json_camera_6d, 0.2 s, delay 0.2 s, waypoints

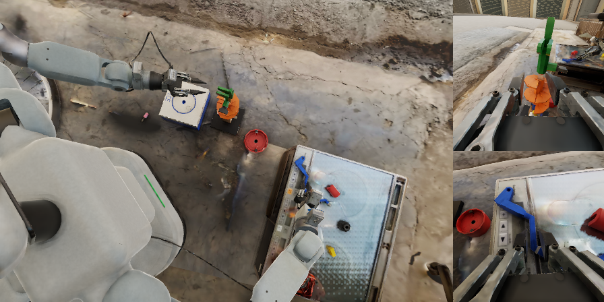R 331 135 1039, 23 -60 77, 94 35 -1, 19. L -86 -235 920, 98 8 20, -5 98 -17, 35. Camera 1253, 0 -11 -99
{"right": {"position": [0.331, 0.135, 1.039], "rotation": [0.258, -0.723, -0.640, 0.938, 0.347, -0.014], "gripper": 0.019}, "left": {"position": [-0.086, -0.235, 0.920], "rotation": [0.208, -0.155, -0.966, -0.047, 0.985, -0.168], "gripper": 0.035}}

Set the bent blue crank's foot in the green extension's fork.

{"right": {"position": [0.331, 0.134, 1.039], "rotation": [0.257, -0.720, -0.645, 0.938, 0.348, -0.015], "gripper": 0.000}, "left": {"position": [-0.086, -0.235, 0.920], "rotation": [0.209, -0.155, -0.966, -0.048, 0.984, -0.169], "gripper": 0.034}}
